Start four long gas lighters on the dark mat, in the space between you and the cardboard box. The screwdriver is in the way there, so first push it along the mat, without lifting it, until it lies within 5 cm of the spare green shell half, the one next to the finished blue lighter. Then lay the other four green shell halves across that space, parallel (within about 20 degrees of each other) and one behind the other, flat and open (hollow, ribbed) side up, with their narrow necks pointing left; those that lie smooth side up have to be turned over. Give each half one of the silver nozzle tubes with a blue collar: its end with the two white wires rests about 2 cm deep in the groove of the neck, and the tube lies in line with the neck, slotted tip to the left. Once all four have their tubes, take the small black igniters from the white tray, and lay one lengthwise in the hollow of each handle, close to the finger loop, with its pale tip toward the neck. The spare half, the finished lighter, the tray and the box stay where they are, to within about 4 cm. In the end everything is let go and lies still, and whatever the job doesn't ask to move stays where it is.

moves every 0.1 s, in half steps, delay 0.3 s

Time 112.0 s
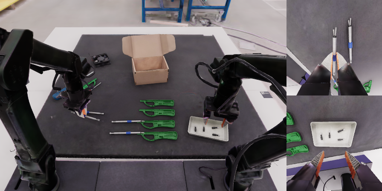C543 R563631352501600499597499476055 L438643373500600497540503592009

L536480513502564499492
L536484513500566500492
L536490510500566500492
L537494509498564501492
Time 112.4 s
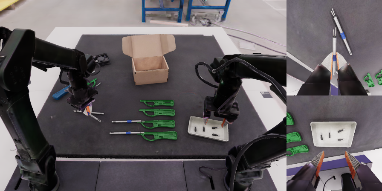C543 R563631352501600499597499476055 L442640375500600499564501577009

L537498509498564501492
L537498511498564501492
L534498511498564501492
L536496513498564501492
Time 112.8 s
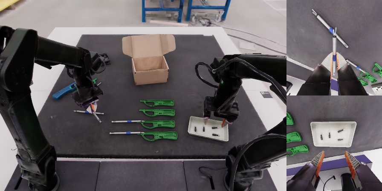C543 R563631352501600499597499476055 L447639376500600500583500555009

L537498511498564501492
L539498510498566501492
L537500509498566501492
L536500510498564501492
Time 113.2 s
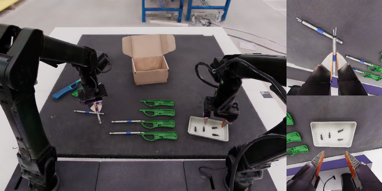C543 R563631352501600499597499476055 L452639377500600500596500529009

L537500511498564501492
L537500511498564501492
L539500510498566501492
L539500510498566501492
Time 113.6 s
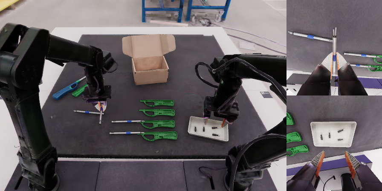C543 R563631352501600499597499476055 L457639378500600500600500501009

L539502510498566501492
L537502511498564501492
L537504509498564501492
L537504509498564501492
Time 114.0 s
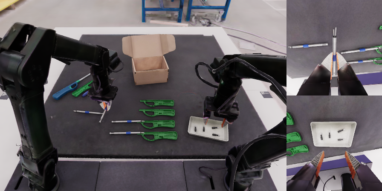C543 R563631352501600499597499476055 L462639380500600500596500472009

L537504509498566501492
L539504510498566501492
L539506510498566501492
L537506509498566501492
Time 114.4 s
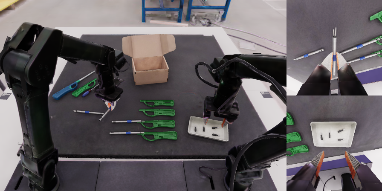C543 R563631352501600499597499476055 L466639381500600499584500446009

L537508509498566501492
L537508509498566501492
L537510509498564501492
L537512509498564501492
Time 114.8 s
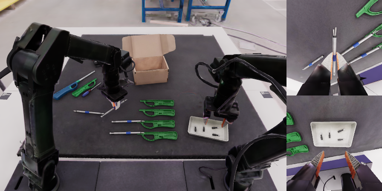C543 R563631352501600499597499476055 L471640382500600499566500424009

L537514509498566501492
L536516510498566501492
L536516510498566501492
L533518510498566501492
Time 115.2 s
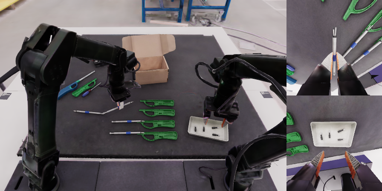C543 R563631352501600499597499476055 L475642383500600499542499409009

L530520509498562501492
L526516507500550500492
L523516507500536500492
L525514509500526500492
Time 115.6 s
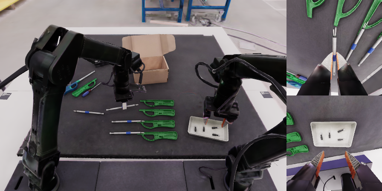C543 R563631352501600499597499476055 L479644385500600499515499401009

L528516513502520499492
L528518513502516499492
L527518512502514499492
L526514513502512499492
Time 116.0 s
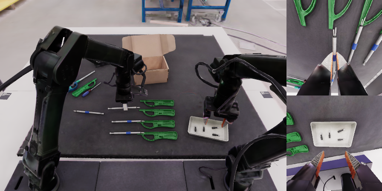C543 R563631352501600499597499476055 L480646385499600498502498400009

L523510513504510499492
L521506511503508498492
L519506508503508498492
L519506511503508498492
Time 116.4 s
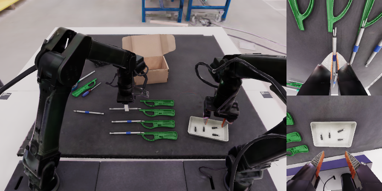C543 R563631352501600499597499476055 L481647386499600497499497400009

L519506511504508499492
L517506509504506499492
L512504506
L504502505
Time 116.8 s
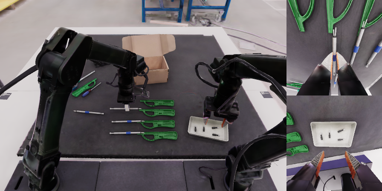C543 R563631352501600499597499476055 L482647386499600498498498400009

L499500506
L498500504
L497500502
hold
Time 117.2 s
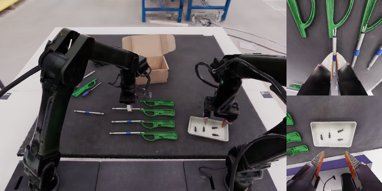C543 R563631352501600499597499476055 L484648386500600499495499400009

hold
L501504502
L505508503
L509512505
L509508505
L511506504
L514506504
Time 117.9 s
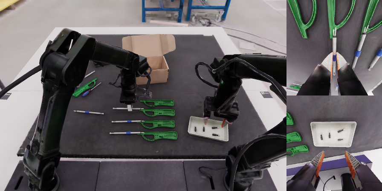C543 R563631352501600499597499476055 L485649387500600499495499400009

L511504501
L507504499
L503500498
hold
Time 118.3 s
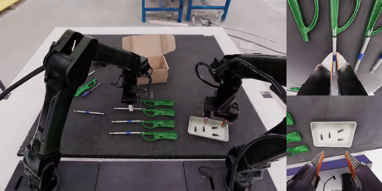C543 R563631352501600499597499476055 L486650388500600499495499400009

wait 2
R497514505500500500491 L502500499500498500522
R493526511498500501491 L502500499500498500522
R488546520498500501481 L502500499500498500517
R486560524500502500486
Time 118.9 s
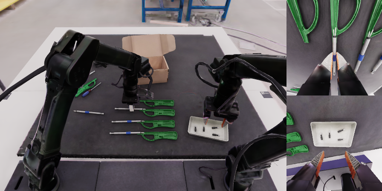C543 R563631352501600499597499476052 L486650388500600499495499400013

R484570525501502502483
R484570528504502502489
R485562527506500501494 L500480503
R486552524506500501500 L498460504
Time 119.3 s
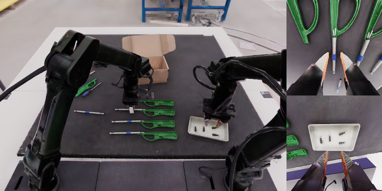C543 R562639355501600497597498476029 L487650388500600499496499400030

R488534517 L493450501498484501500
R492520509 L484450490496470501500
R494512502 L471456482494456502500
R495512497 L464456483496448501500
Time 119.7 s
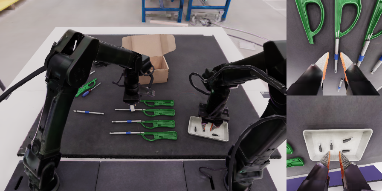C543 R561646358501600498597499476024 L488647390501600501497501400030

R495512494 L460454485498444501500
R495512491 L453452486500440500500
R495510491 L446458484498440501500
R496504495 L445464482497440500500
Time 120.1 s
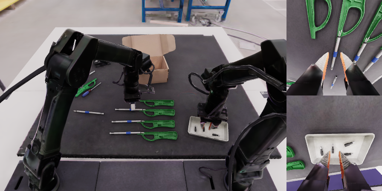C543 R561647359500600500597500475024 L487646389500600499518499402030

L447468481497440500500
L448470483497440500500
L452470484500440500500
L453470486500440500500
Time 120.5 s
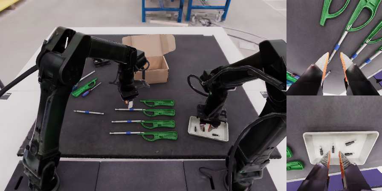C543 R560648358501600499597499476024 L481644389500600499545499410030

L452470484502440499500
L452470487502438499500
L453472489502438499500
L455472492503440498500
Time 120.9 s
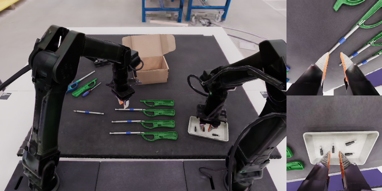C543 R560648358501600499597499475024 L476643388499600498568499426030

L456474489503440498500
L457476491503440498500
L459476494506440498500
L459476494506440498500
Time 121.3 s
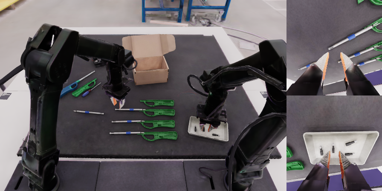C543 R560648358501600499597499475024 L470642386498600496586500449030

L459478494506440498500
L459476497508440497500
L458478495508440497500
L459480494508440497500
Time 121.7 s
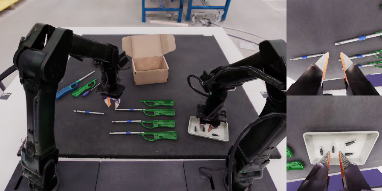C543 R560648358501600499597499475024 L464642386498600496597501475030

L461480495506440498500
L462482494506440498500
L459482494506440498500
L458482492506440498500
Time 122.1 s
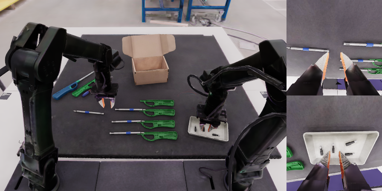C543 R560648358501600499597499475024 L459642385498600496600502503030

L459482494506440498500
L461484493508440497500
L461486493506440498500
L461486493506440498500
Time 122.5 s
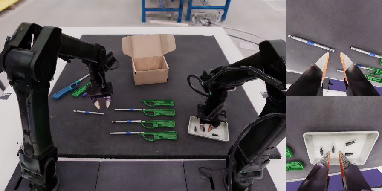C543 R560648358501600499597499475024 L454642385499600496595503531030

L462486494506440498500
L463488491506440498500
L463488491506440498500
L464490493506440498500
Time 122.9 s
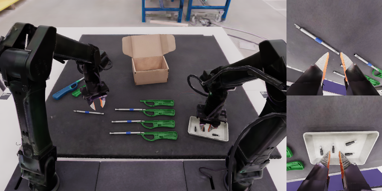C543 R560648358501600499597499475024 L448643385499600496582503557030

L464492493506440498500
L464494493506440498500
L467498493506440498500
L468498495507440499500
